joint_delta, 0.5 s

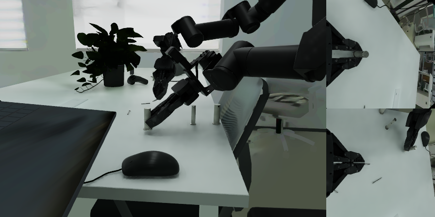R joints -39 -40 47 -78 -10 27 56, 530 -159 56, 16 58 -80, 96 -28 -1, 3. L joints -18 19 -48 -92 59 15 66, 515 119 34, 74 23 -63, 31 -95 0, 19. Camera 399 873 258, 10 -97 -24, -99 -10 0

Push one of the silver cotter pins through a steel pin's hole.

R455511516475512513548497 L478548471469512556409481
